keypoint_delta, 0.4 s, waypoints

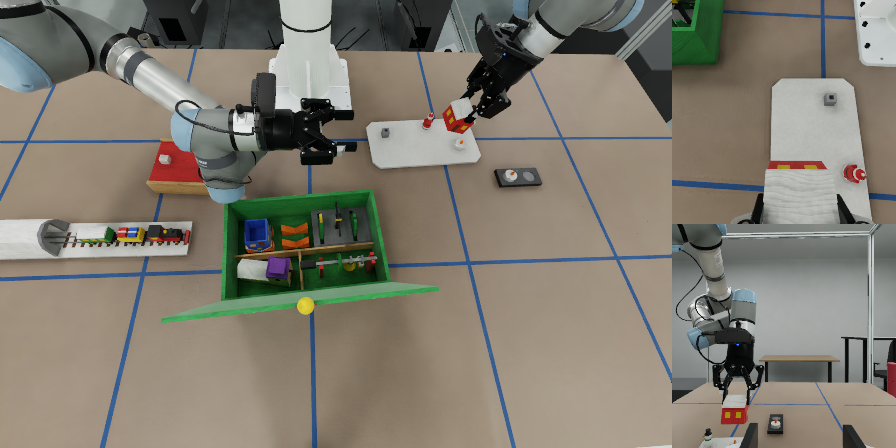R 54 437 397, 100 0 5, 5 0 -100, 74. L 346 529 557, -31 95 -2, -10 -1 99, 57. Camera 707, 4 91 42, 100 -5 0

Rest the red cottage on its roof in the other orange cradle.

R500500500500500495500500504 L460450453404436455394435534
